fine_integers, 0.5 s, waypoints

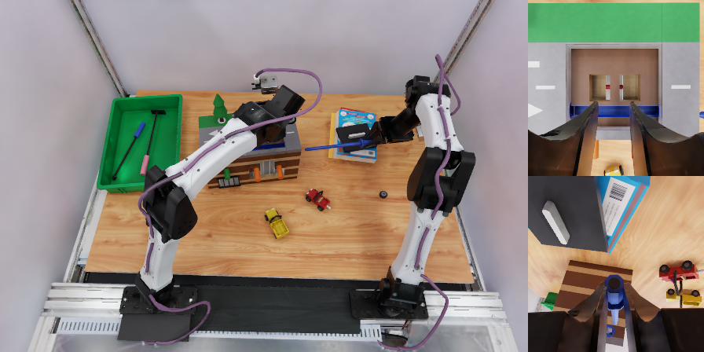R 451 -292 131, 14 27 -95, -97 -16 -19, 16. L 419 28 223, 75 11 -65, 15 -99 0, 27. Camera -164 19 960, 51 1 -86, 2 -100 0
45140,-29184,13095,-21879,18078,855,1570,41934,2817,22311,-27912,-2075,-12838,2651

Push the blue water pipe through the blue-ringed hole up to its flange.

45693,-28546,15097,-21417,17817,220,0,41934,2821,22307,-27911,-2072,-12830,2702
